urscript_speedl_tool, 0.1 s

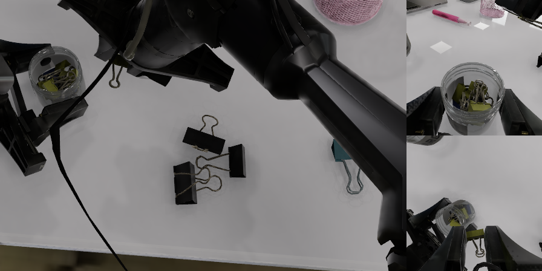R -38 748 344, -35 92 17, 87 39 -31, 17. L -109 825 348, 78 41 47, 52 -2 -85, 49. Camera 853, 5 94 33, 100 -5 0

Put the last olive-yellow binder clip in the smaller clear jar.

speedl(in_tool([-0.026, -0.084, 0.086, 0.01, -0.01, 0.06]), a=5) # right
rq_move(222) # right
speedl(in_tool([0.000, 0.000, 0.000, 0.00, 0.00, 0.00]), a=5) # left
rq_move(131) # left
